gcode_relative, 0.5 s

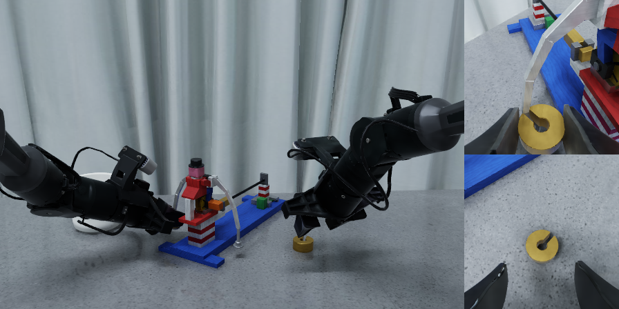R 427 -122 59, 60 23 -77, 35 -94 -1, 51. L 489 109 52, 61 -67 -42, -76 -64 -9, 33. Camera -287 31 369, 96 -3 -27, -3 -100 0

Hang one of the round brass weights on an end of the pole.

T1 G91 G1 X0.0 Y0.0 Z0.0 A0.0 B0.0 C0.0 S51.8
T2 G91 G1 X6.0 Y-3.6 Z-0.3 A-1.3 B0.5 C-1.4 S22.1
